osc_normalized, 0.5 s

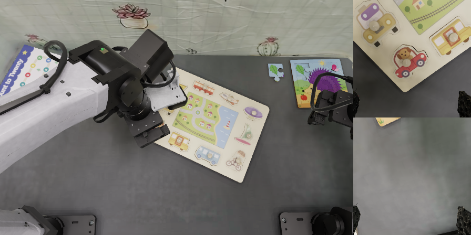R 215 -315 107, -1 1 -100, -38 -93 0, 93. L 242 89 81, -1 -15 -99, -90 -44 7, 93. Camera 82 33 627, 29 -2 -96, -1 -100 1

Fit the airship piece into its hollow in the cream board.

[0.000, 0.000, 0.000, 0.000, 0.000, 0.000, -1.00, -0.064, 0.442, 0.033, 0.079, 0.021, 0.191, -1.00]
